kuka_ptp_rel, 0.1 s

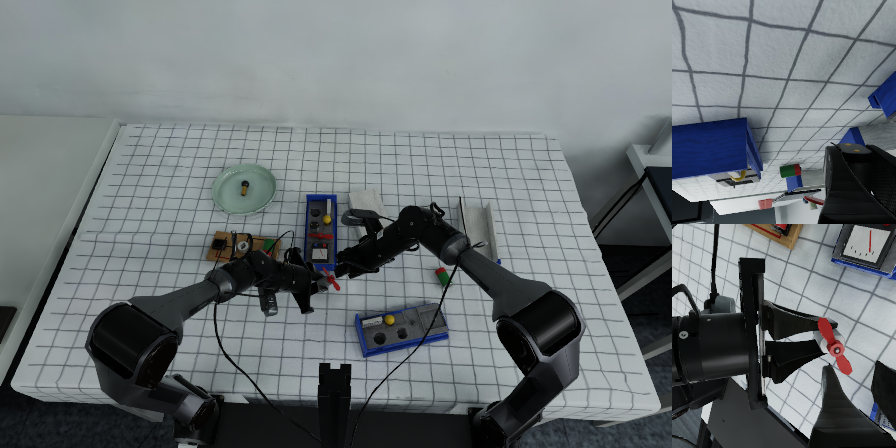R joints 33 99 -76 37 56 -3, 269 13 147, -5 57 -82, 35 -76 -55, 28. L joints -28 86 -42 -53 27 -88, 265 67 84, 27 -56 -78, 95 28 14, 19. Camera -133 21 928, 55 2 -83, 5 -100 1

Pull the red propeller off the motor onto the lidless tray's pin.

R: GRIP(27.1)
L: PTP_REL {A1 0.01, A2 -0.02, A3 -0.03, A4 0.21, A5 0.09, A6 -0.26}
L: GRIP(12.2)
